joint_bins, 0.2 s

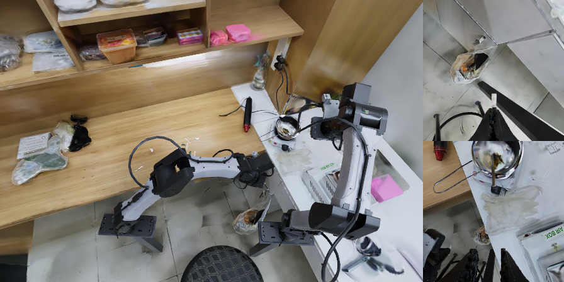R joints -14 77 99 -85 -7 -11, 271 -355 322, 47 1 -88, -2 -100 -3, 20. L joints -69 133 104 -33 0 -46, 199 -209 40, 16 -43 -89, -42 -84 33, 2. Camera -176 -2 917, 55 0 -84, 4 -100 3

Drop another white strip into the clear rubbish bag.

128 128 128 128 128 128 54 118 128 128 137 129 140 0
